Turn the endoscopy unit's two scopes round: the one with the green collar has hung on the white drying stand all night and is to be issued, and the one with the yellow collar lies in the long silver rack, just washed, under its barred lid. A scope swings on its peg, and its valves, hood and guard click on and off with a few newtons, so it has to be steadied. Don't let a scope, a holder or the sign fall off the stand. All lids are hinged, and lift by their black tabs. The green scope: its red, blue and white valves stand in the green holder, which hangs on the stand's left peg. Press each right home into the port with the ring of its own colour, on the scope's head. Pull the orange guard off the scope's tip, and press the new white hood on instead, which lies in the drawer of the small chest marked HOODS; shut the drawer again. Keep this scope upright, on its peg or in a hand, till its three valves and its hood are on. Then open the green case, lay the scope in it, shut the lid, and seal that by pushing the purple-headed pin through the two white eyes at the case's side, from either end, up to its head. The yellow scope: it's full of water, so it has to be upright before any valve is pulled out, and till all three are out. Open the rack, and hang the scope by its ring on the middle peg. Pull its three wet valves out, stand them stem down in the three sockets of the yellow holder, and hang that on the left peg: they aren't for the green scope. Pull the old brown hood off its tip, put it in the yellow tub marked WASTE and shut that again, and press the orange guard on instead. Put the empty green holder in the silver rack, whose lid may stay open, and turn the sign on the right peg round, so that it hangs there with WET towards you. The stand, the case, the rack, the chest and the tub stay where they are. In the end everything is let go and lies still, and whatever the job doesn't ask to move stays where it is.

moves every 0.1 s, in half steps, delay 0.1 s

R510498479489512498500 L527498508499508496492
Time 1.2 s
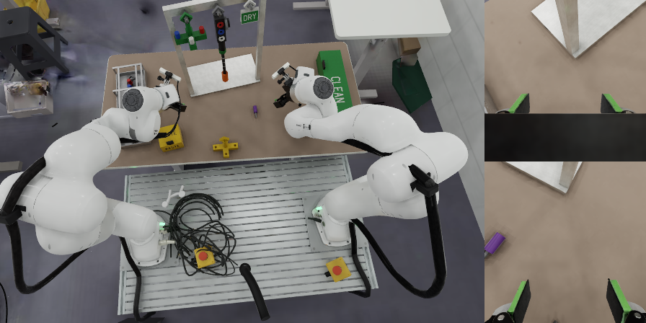C570 R541762421477584549576484563088e597653298 L424757413513584552590513458086e391651284

R521496456479524499500 L551496515498518492492
R526488445474528496500 L565498522498522490486
R525488447477528497500 L558498522498520490492
R524494452477528497500 L558496520498520490487
R524492452475528498500 L558494522500520490493
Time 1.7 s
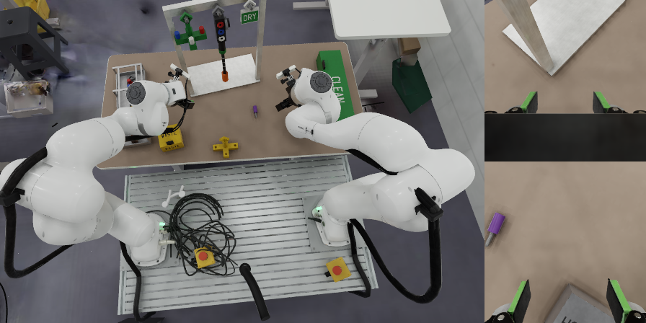C570 R546761409489593535589493546088e598654289 L438757417527584547582506443069e391651291

R525492449475528498500 L555492524504518489487
R523490450475526498500 L557492526507516486492
R523492448475526498500 L555488526511514483494
R521490450475528498500 L552486529514512482500
R521490450477528497500 L547484528516510482500
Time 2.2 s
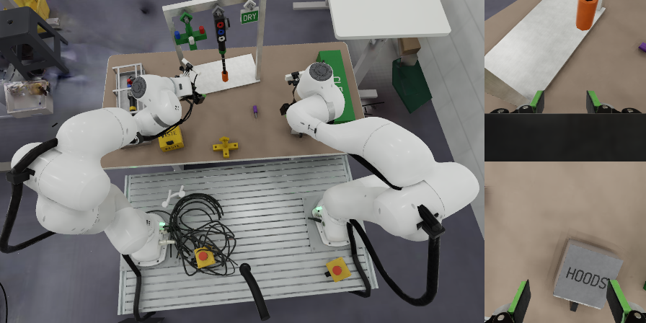C570 R554759394498599512598500519088e599656283 L454753423546574549572500431056e394652299

R512496471487514499500 L529490520511506487500
R514494470487514499500 L529488520513506485500
R518496461481522498500 L534484525518506481500
R519492459479522499500 L541482528520506479500
R512492471485516499500 L532490523515504486500
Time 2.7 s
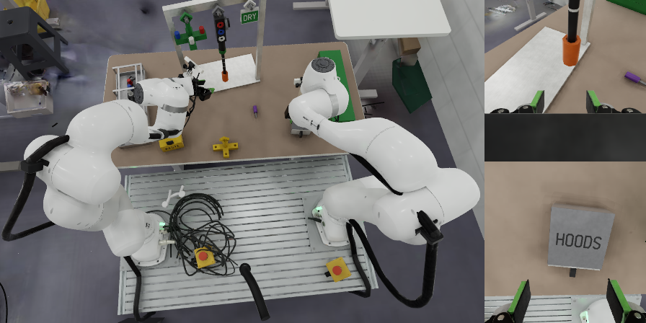C570 R558758384500600496600500502088e599656281 L463750429559559555568500427056e399653302

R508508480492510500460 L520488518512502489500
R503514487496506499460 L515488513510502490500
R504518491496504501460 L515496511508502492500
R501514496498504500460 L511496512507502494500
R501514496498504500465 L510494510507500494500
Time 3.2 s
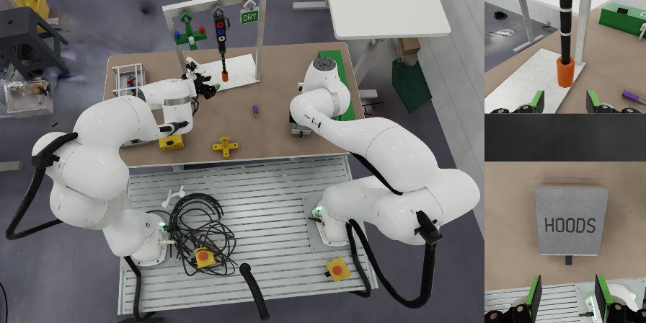C570 R559761381500600492600499497055e598656281 L467748431564551558567500426056e402654304

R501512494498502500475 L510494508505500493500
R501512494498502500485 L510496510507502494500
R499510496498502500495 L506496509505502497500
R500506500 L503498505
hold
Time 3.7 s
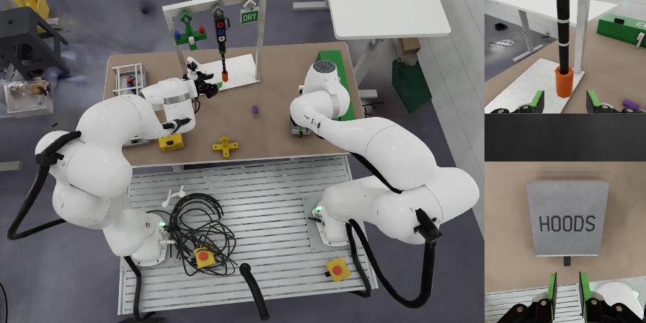C570 R559763380500600490600499495030e598656282 L469747433566546559566500425056e404655306

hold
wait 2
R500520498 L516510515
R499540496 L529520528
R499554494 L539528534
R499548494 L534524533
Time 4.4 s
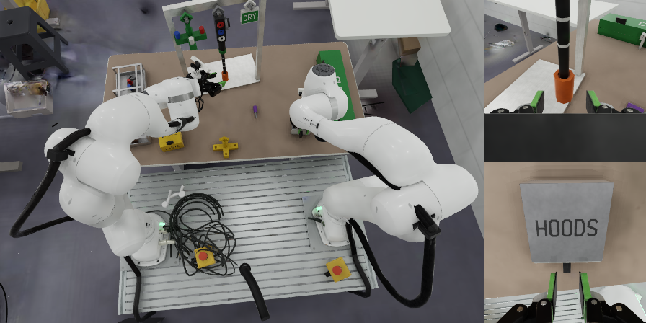C570 R559770380500600490600499495030e598655284 L474751437566546559566501425056e409657309

R499534496 L524514525
R499528496 L519512520
R498514498502500500470 L510506510500500498460
R498506498502500500470 L503500503500500498460
R498498498500500500473 L498498500500500498460
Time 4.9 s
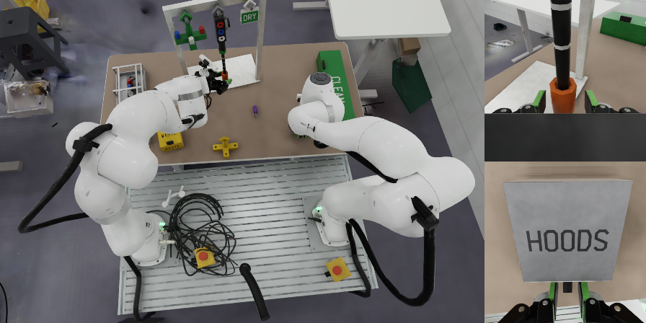C570 R559776379500600491600499495014e597655287 L479753441567546559566500425038e416660313

R500498498500500500483 L498498498500500500460
R500498498500500500489 L500498498500500500467
R500500498500500500489 L500500498500500500471
R500498498500500500489 L500498498500500500471
L498498498500500500471
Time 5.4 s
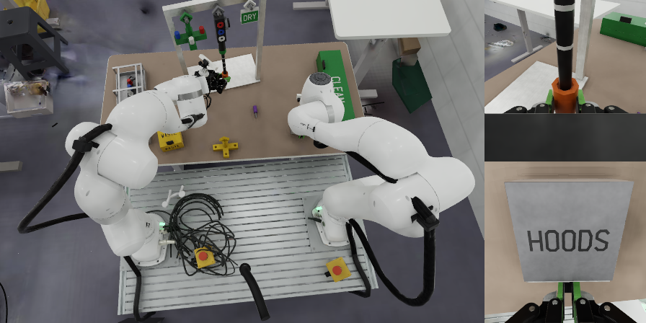C570 R559776379500600491600499495011e597655285 L479753441567546559566500425029e417660313

R499498480 L498510500
R497500462 L500522500
R497502449 L500528502
R497502451 L500530502
R498502455 L500524502
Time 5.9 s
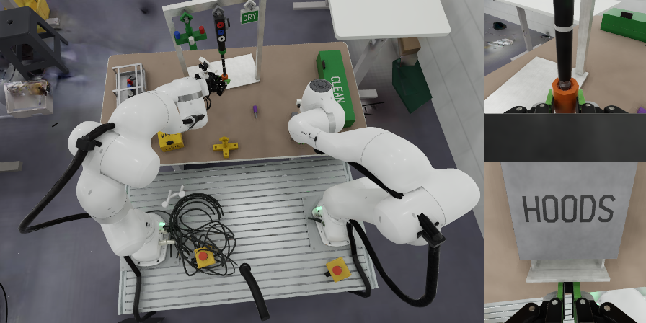C570 R559776369500600491600499495011e600657277 L478758441567546559566500425029e418661314

R498502453 L502524502
R498502472500500500514 L503522485
R500502492500500500510 L503518469
R501500504498500500510 L500512465
L500504473
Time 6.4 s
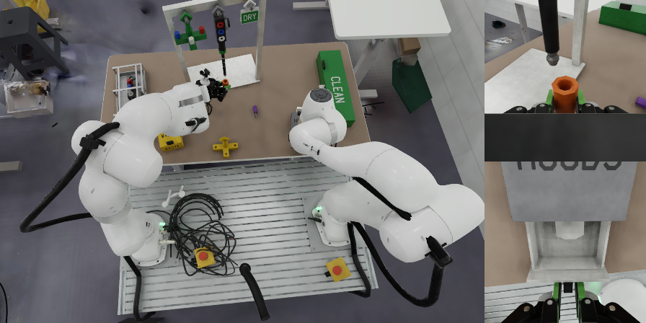C570 R558776364500600491600499495021e602660272 L479763435567546559566500425029e418661314

R501476514494500499505 L499504486
R501456524490500500505 L501506487
R502450528488500501500 L500504492
R504476528486500501512 L501500494
R504496528485498499512
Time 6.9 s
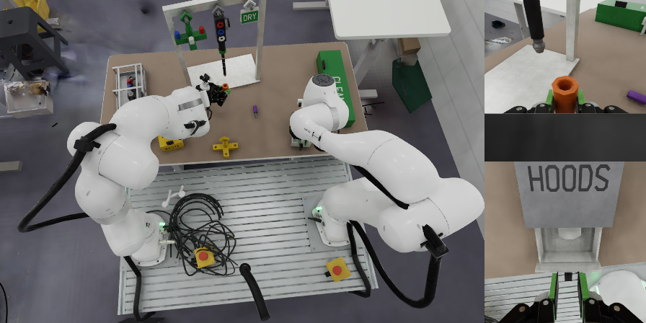C570 R558768368499599483600500495028e600657277 L479764433567546559566500425029e417660312

R505500530487500499510 L502500498
R503496524490500500500
R504494516492498500500 L500502498
R504498516494500499500
R502500518494500499500
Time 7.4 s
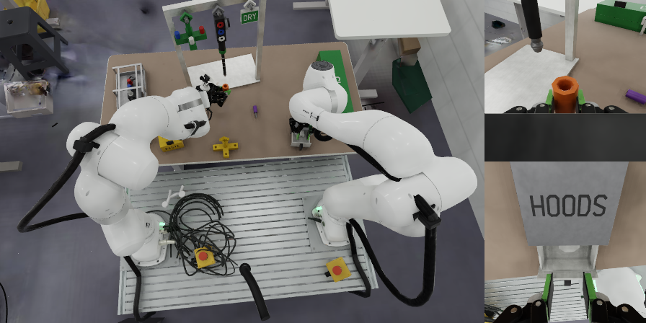C570 R559767374499596474600500495038e597654289 L479764432567546559566500425029e417660312

R504500516494500499500
R504496516494500499500 L502498498
R502498510
R503500503
hold
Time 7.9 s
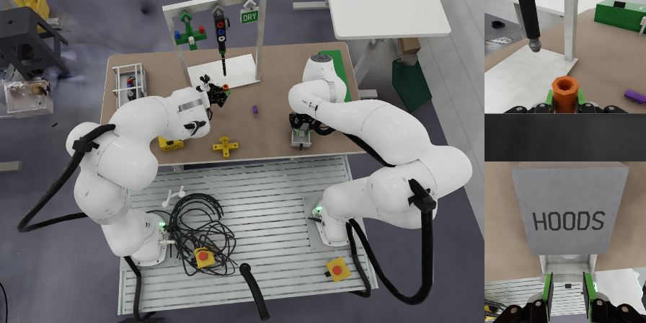C570 R559767376499596471600499495038e597654292 L479764432567546559566500425029e417660312

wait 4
R501502504515500501500 L502524489
R502502510531500499500 L503546479
R501504504540500497500 L507554476
R500506502538500495500 L507544484
R500506508536500498500 L505528493
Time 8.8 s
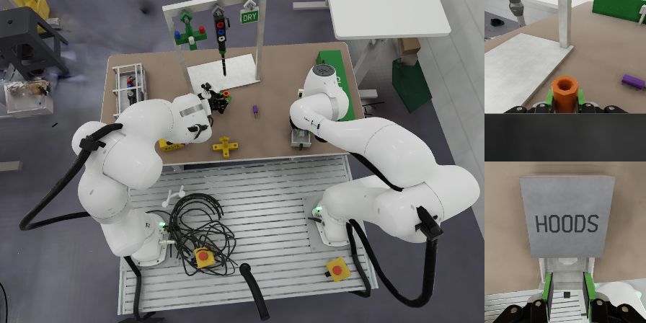C570 R559767379501600499600499495038e600657279 L480774427566546559566500425028e420661313

R500504510536502498500 L502522498
R501502504521456495500 L502518502
R500504498506410490500 L500518502
R499500504496402493500 L500512502500500500522
R501500506498402490500 L500504502500500500522
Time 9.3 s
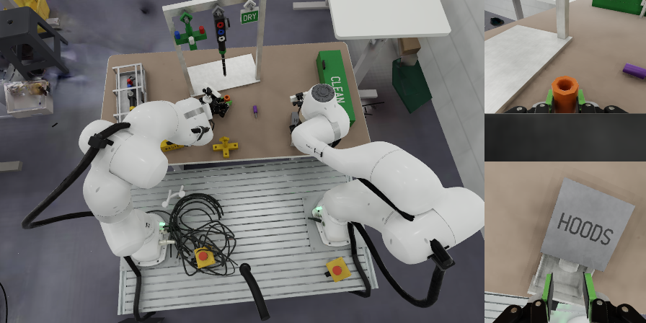C570 R560768380501599512588493547038e606660271 L480778427566546559566500425028e422663315

R498500500500400490500 L502500502500500500522
R498500500498402490500 L502500502500500500514
R500502502498402490500 L500500500500500500505
R500500502498402490500 Le511502495
R500500502498410492500 L490488490e493492485
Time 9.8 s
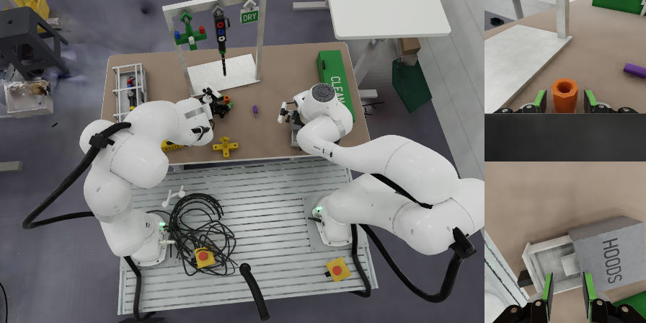C570 R559768380500599512509488599038e615660276 L479778427566546559567501425050e421662314

R502500502499426494500 L483478481
R502500502499442494500 L477472481
R500500500499470496500 L483482489
R500500500499456496500 L491492490
R500498502500432492500 L492492492
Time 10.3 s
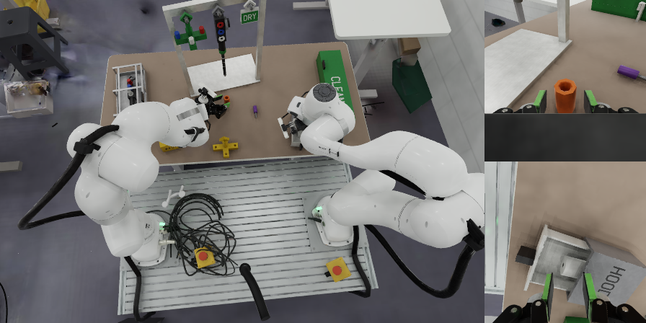C570 R560768380500599511449491585038e622660279 L476773424566546559567500425050e416659311

R500500500499440494500 L490486492
R502498502499440494500 L490486490
R500498502499432494500 L490492490
R500498502499436494500 L492492492
R500498500500422492500 L492490494
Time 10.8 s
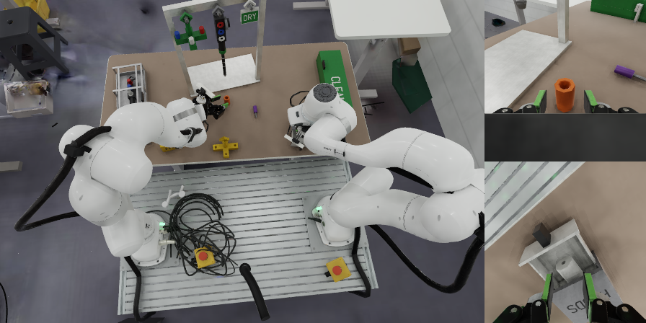C570 R559768380500599510407496537038e628662283 L474770422566546559567500425050e413658309

R502500500500406490500 L492492494
R502498500497446497500 L495496495
R502498502498490500500 L497498497
hold
hold
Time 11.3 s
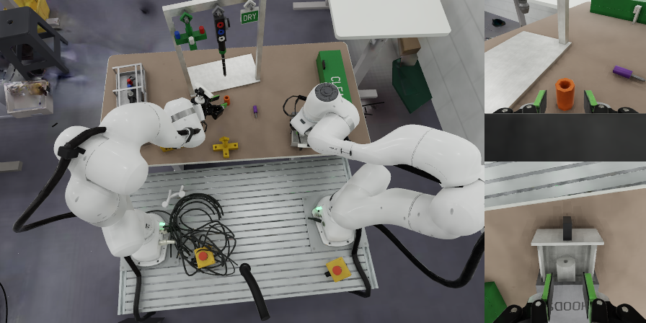C570 R560767380499600509400499505038e632663285 L473770421566546559567500425050e412657309

hold
hold
hold
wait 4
R500500500501544504500
R500500500500590508500
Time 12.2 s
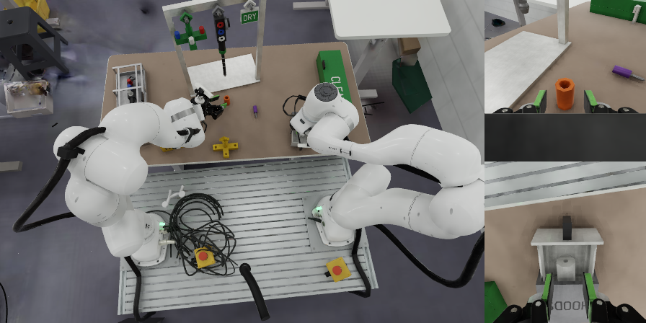C570 R560767380499600509405496530038e629662284 L473770421566546559566500425050e412657308

R498502500502600510500
R496502501502598510500
R498502498502598510500
R497502497500598510500
R498502500501600512500
